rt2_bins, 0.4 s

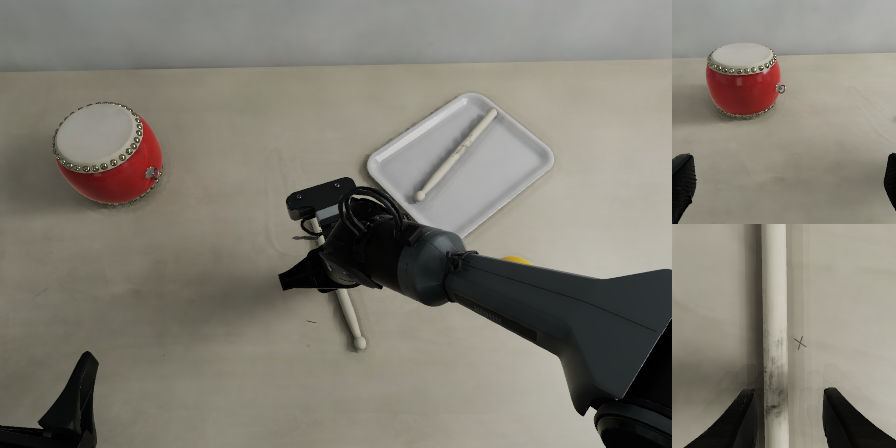R 330 0 37, 30 8 -95, 32 -95 2, 37. L 174 287 177, 96 -8 -28, -7 -100 3, 100. Camera 81 7 620, 47 0 -88, 0 -100 0

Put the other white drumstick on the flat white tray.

0 126 132 123 128 128 128 159 128 128 128 128 128 128 0
